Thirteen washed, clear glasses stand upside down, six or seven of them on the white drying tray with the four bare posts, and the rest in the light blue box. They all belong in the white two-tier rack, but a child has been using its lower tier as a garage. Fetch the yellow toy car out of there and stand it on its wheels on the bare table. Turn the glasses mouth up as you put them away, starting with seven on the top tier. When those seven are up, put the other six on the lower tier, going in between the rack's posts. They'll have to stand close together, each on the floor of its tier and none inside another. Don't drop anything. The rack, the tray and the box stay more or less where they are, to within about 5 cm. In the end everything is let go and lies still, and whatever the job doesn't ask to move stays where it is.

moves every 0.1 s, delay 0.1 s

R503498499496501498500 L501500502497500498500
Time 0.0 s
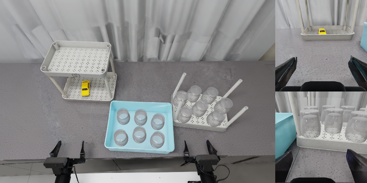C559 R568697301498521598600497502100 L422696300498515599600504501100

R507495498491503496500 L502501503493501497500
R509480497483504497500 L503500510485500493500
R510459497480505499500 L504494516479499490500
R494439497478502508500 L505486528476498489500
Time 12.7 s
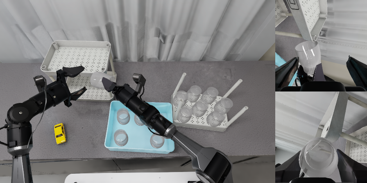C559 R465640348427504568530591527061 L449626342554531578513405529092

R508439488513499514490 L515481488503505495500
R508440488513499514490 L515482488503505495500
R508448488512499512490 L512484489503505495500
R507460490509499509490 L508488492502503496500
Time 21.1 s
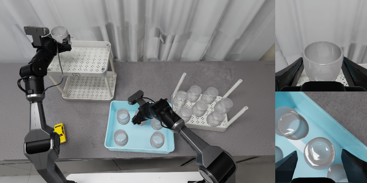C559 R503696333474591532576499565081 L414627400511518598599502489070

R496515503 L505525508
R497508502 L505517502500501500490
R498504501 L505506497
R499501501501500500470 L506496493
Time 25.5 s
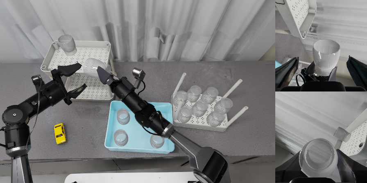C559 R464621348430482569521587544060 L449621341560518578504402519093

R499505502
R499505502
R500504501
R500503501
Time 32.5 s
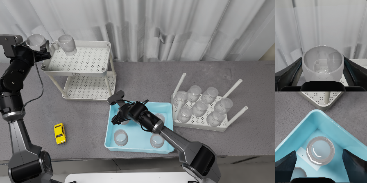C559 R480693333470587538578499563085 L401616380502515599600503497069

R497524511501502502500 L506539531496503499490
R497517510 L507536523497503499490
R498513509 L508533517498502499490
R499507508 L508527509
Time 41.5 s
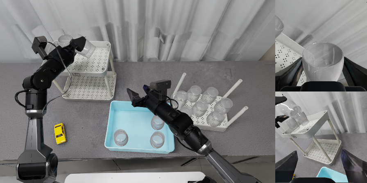C559 R501648338444539573583524550081 L442617380533517593575436485070

R541583483484480439500 L496492516516500547490
R543583479479475442500 L495493516516500547490
R542583476472473451500 L496491513515500541490
R541583474466473458500 L497488510514500535490
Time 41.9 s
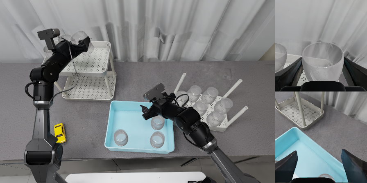C559 R516667333463576554569484571081 L440622390526522594596480478070

R532569478467481472500 L497482503512500525490
R523554480471488483500 L497477497511500517490
R512538484478495491500 L498473491509500509490
R505529485483498495500 L499471488508499505490
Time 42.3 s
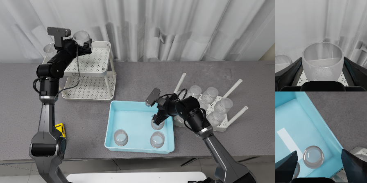C559 R524677331473589536556484581081 L439624393524523594597498476070

R502524485485499497500 L499470486508499503490
R501523485486499497500 L500472486507500502490
R501524485486500497500 L500472486507500502490
R501524485486500497500 L500472486507500502490
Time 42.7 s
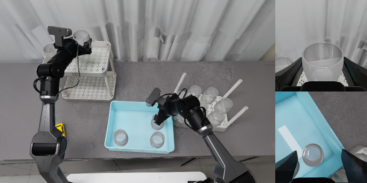C559 R524678331473590535556485582081 L439624393524523594597499476070

R501520487488500497500 L500474486506500501490
R501514489491500498500 L500478488505500501490
R502509492494500499500 L500485492504500501490
R501505495497500499500 L499494497
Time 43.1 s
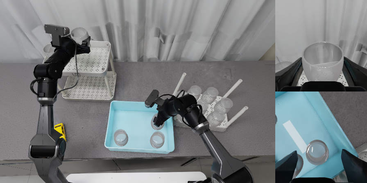C559 R524682328475593526555491583081 L440617390524518595597501476070

R501503497
R501502498 L499504503
L499504503
L499504503
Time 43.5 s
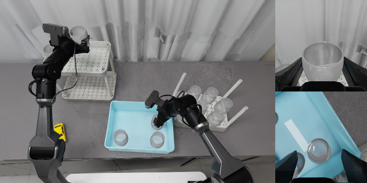C559 R524683327475594525555493583081 L440616389524517596597502476070

L499504503
L499504503
L500504503
L500504502
L500504502
L500503501
hold
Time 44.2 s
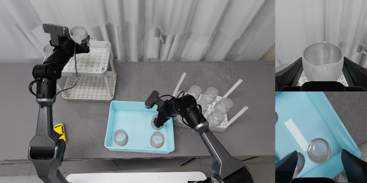C559 R524683327475594525555492583081 L439617390523517596597502476070

hold
hold
hold
R498508502501501498500 L503503505
R497517503503502496500 L506507511500501499490
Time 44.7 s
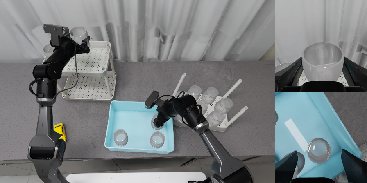C559 R524684327477594525556492583081 L440618391523518596597502476070

R496527505503505496500 L510517520
R496533507503507498500 L512523526500501498490
R497530509502505500500 L512525525
R498527510502503500500 L510526522
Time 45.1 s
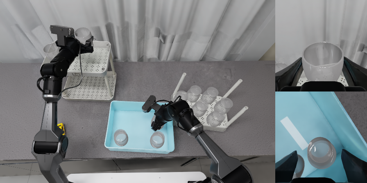C559 R523695327481595526559490580081 L442627399524519595597500476070

R499519509 L507524514
R499514508502500500500 L505521507
R499507506 L504513500
R499503505 L503505496502501500490
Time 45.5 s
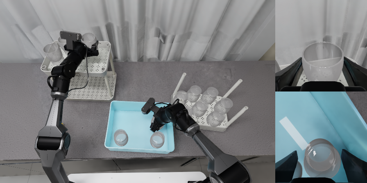C559 R523699327482595526560490580081 L443639404524521595597500476070

R498499503502500500471 L503495492
R497498501502500500471 L504499492500501500490
R496498501502500500484 L504499493499501500514
R496497499502500501491 L504499493499502500514
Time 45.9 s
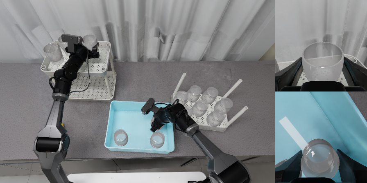C559 R523699327482595526560489579061 L443638404524518596597500476073

R496498500501500501491 L504506490495503501510
R497498501501500501491 L504516487490504502500
R498489501502500501490 L498515479489503502500
R498481502 L493511472490502502500
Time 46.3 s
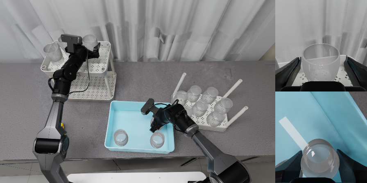C559 R523699327482595526560489579061 L444638401525520595597499475083

R495467502505496501490 L491500462490502499500
R491452504508493501490 L492492455490502496500
R481435505515487504490 L499490443487502489500
R472422504521482507490 L504491435484501484500
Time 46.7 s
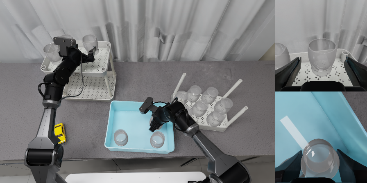C559 R520690326480594527556488582061 L440632388525523594597494476083

R463403515527491525490 L516499427479501475500
R458388526529502542490 L524506423475500468500
R462390538522517558490 L532515425471499460500
R469393545515526566490 L538521429468499454500
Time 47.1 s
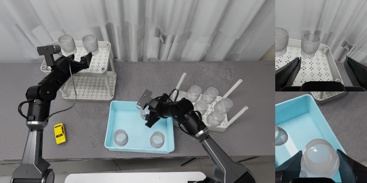C559 R506661333447570547561492579061 L447622359533527591585451483083

R477408545504530569490 L541526440466500451510
R484420542495530569490 L542529449465501449510
R483431531486527567490 L544528463465502449505
R482437523480523566490 L545527472464502449500
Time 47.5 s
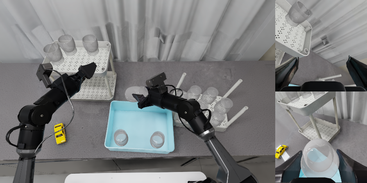C559 R496645343428536560569548554061 L459621341547525584542410503093

R480445514477518560490 L542527482465503455500
R479452507475514555490 L538527488467503460500
R485459502481509541490 L529527495473504472500
R491464500487506530490 L522527499478504481500
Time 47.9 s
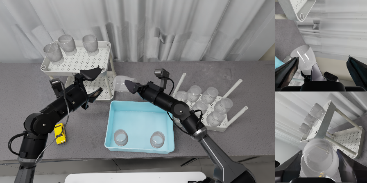C559 R487637344423517562539589525061 L468622336558522579501403526093

R499470500495505518490 L516525502485504491500
R504473501500504511490 L512525503488504496500
R506474501503503507490 L510524503490504499500
R507475500504503505490 L510525504490504500500
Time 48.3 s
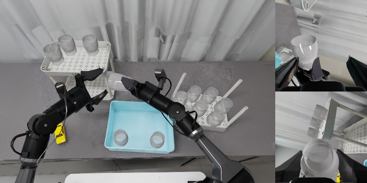C559 R485636344423514562532593518061 L469622336559521578495404529093

R507476500505503504490 L510525504490504501500
R507475500505503504490 L509525504490504501500
R506477499505502504490 L509524504491504501500
R504480497504501503490 L507520503493503501500
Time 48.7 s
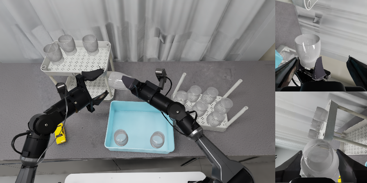C559 R486634345424512564531593519061 L470624336560524576495406533093

R503486497503500502490 L505513502495502501500
R502492498 L502506500
R501498499
hold
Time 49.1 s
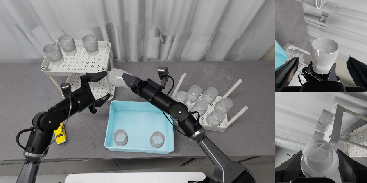C559 R487630344424508565529593521061 L472628336562528574497407537093

L500498500
L499498500
L499498500
L500498500
L500498500
L500498500
L500498500
hold
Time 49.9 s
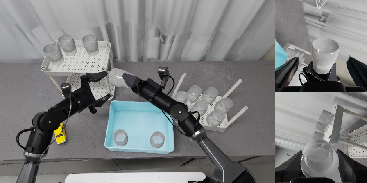C559 R487630345424509565529593522061 L472628336562528574497407537093

hold
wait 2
L504500507502499501500
L508500515503498502500
L512501523505497503500
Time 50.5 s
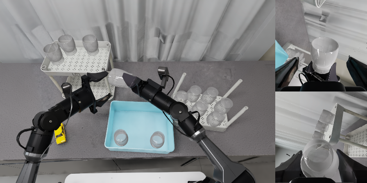C559 R487630344424509565529593522061 L473628337562528574499407536093

L513501529506496504500
L512500527506496503500
L511498523506496503500
L507496516505497502500
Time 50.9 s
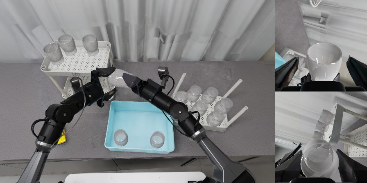C559 R487630344424509565529593522061 L479631346559529576502406534093

L504494511505497501500
L500492506505498500500
L497491503505498500500
L496490502504498500469
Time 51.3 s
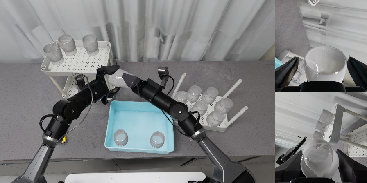C559 R487630344424509565529593522061 L481632348558529576503406533086

L496490501504498500469
L496491501504498500482
L496492500504499500492
L496492500504499500492
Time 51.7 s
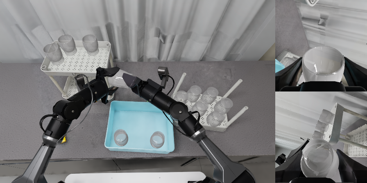C559 R487630344424509564529593522061 L481632348558528577503406533070

L496493501504499500492
R499504501499500499521 L495486501506498499490
R497509501498499498521 L494479501508497497490
R501509499498499498514 L490482502506497497490
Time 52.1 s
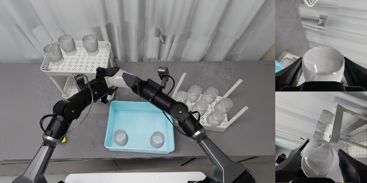C559 R487629344424508564528594521080 L480631349557526578504405530070

R504511497499499498500 L487488501503498498490
R508511495499498497500 L482489501505499503490
R510513493498498497500 L479488501508500508490
R511515488500496494500 L476482499515500519490
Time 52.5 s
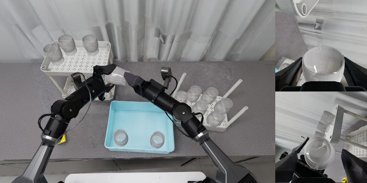C559 R490628343424508565528593522081 L475630352554525580509403524070

R513517483502495491500 L473475498522500528490
R509527473513488477500 L468464500528499535490
R505536465522482464500 L463456503531497538490
R496550463529475454496 L456449510532493538490
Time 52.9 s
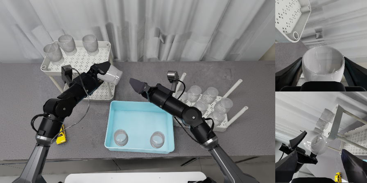C559 R496630334420512559541582539081 L467625354546523586545411500070

R489560465531470451500 L450444516533489538490
R481569466530464452500 L444450524530486540490
R476575466528459454500 L442458532527484542490
R472580467523453459500 L441476537520483544490
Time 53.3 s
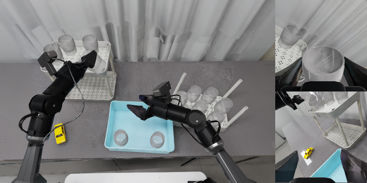C559 R493646321415537537549531581078 L450612361529512595581444483070

R470583468519450462500 L442490539515483546490
R469585469512449469500 L450502533507487540490
R469584470506449474500 L457508526503489534490
R474568476500461482500 L470502515502493523490
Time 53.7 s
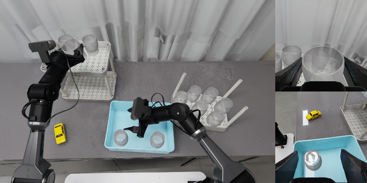C559 R485670311424565502501498600078 L433617374510516598599488492070

R481552480496473489500 L479496506502495516490
R489531485494486494500 L487488499503497508490
R494518489494493497500 L492483495504498504490
R497513490493496498500 L494481494505498502490
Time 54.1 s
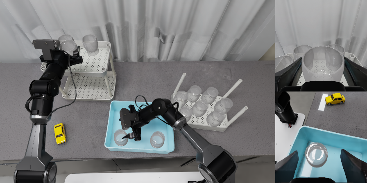C559 R480680309431572488479496598078 L429621377506520598600500494070

R497511490493497499500 L495481494505499501490
R497512490493498499500 L495482494505499501490
R497512490492498499500 L495482494505499501490
R498510491493498499500 L497484495504499500490
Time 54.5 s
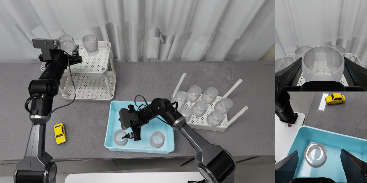C559 R480681308432572486478498598078 L428620377505519598600501495070

R499507492495499499500 L498487495504499500490
R500504495497499499500 L499490496503499500490
R500502497 L499493497
L500495498
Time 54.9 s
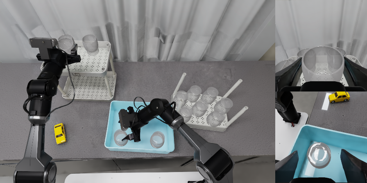C559 R480683307432572483477501597078 L428618376504517598600502496070

L500497499
L500498499
hold
hold
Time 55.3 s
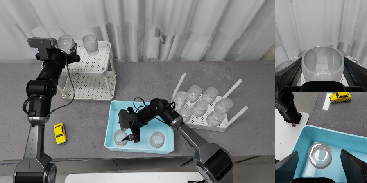C559 R480683306432572483477501597078 L428616376504515599600502496070

L500502501
L500503501
L500503501
L500502501
L500502501
L500502501
L500502501
R500500500498505497505 L502506508
R500500501497509494505 L503509515
R501500503493521488500 L504519527499501500490
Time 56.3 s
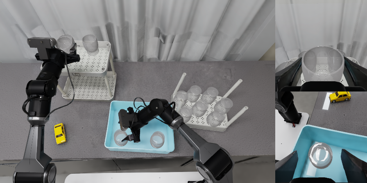C559 R480684305435574483483508598082 L427618378503516599600502496070

R502498506492531484500 L507528537498501501490
R502494508492540483500 L508533536498502501490
R502490510494545484500 L508533531
R501488512497548488500 L506528518
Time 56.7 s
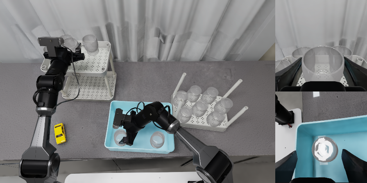C559 R481685304450587496526520594082 L428630389504519598600502496070

R500487513500550491500 L505524509
R499487515503550495500 L504519503500501500490
R498486517506550498500 L504513500
R497489518509550501500 L504504498501501500514
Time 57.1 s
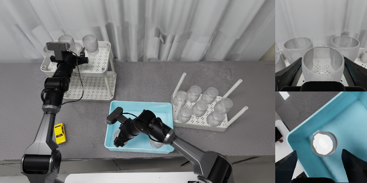C559 R481686302466593515574517565082 L428637391504519598600502496072

R496491520512549503500 L504500497501501500514
R494498521515544506500 L504507494495501500509
R492505522516539506500 L504519491489501500500
R489515522516525505500 L503520484488501500500
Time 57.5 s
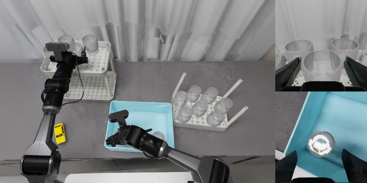C559 R480688302477592532595515526082 L428636390504518598600502495082

R488520523515514503500 L502515476490501499500
R490518526513505502500 L501507466491500497500
R493513528512500501500 L500505460490500495500
R495505526512498501500 L500506451488500492500
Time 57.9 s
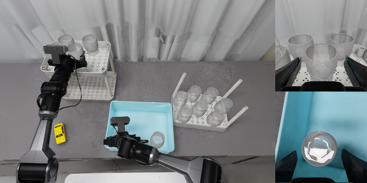C559 R477700304482591538598514512082 L429633379505523597600499495082

R497499526512498501500 L501508444487501490500
R498493524512497501500 L507516436484501481500
R498490522511497501500 L512522431481502472500
R501487522511497501469 L519531434478501460511
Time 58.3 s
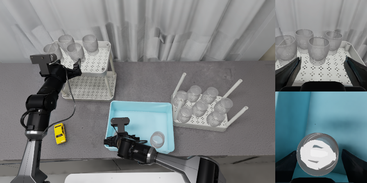C559 R477702305482590539598514511076 L431628356510528595597476496085

R503485522511496501469 L524537438476500452511
R505485522511496501483 L528542450475500448505
R506487521511497500488 L530544459474500447500
R504488521511497500489 L532543469473500447500
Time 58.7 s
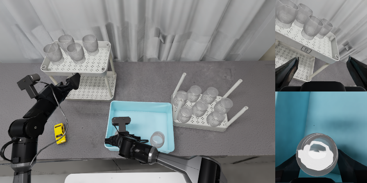C559 R478701305481590539598515511063 L436630339523532592575433504093

R503488520511497500489 L533541474472500447500
R503480521511497500489 L531538482473501452500
R503471522512497500490 L529536486474502457500
R505457523512497501490 L524533492478504469500
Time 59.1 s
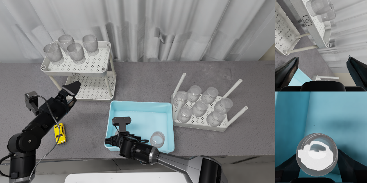C559 R480701305483591539598514511063 L443634330536530588527406521093

R505443525512498503490 L521531496481505478500
R508426534513502512490 L517528499485506486500
R513415541513506519490 L515527501487506491500
R508406555512514537490 L513526502488506494500
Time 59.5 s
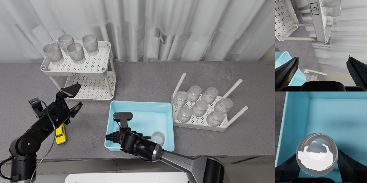C559 R482686310475589539597525505063 L445635329538530587516405525093

R500401565511521553490 L513526502488506495500
R488407569508525563490 L512526502488506495500
R481413567506527567490 L512526503488506495500
R475422560506524567490 L511523503489506496500
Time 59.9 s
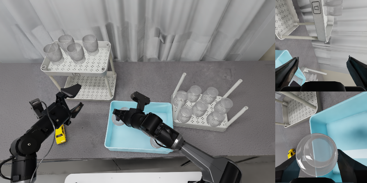C559 R479669325446570546569569476063 L446637329540532586515405528093

R472424555509523567490 L508518502492505497500
R466425541516515560490 L505510501495503498500
R462427528524509552490 L503505500
R470434515527504537490
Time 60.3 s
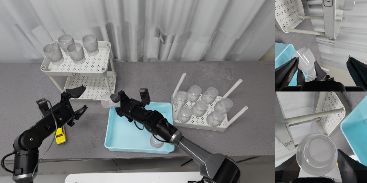C559 R467662338427535559513591462063 L448641329544536582513407534093

R478438505526501527490
R492439502524501518490
R500438502522501513490
R503439501522501510490
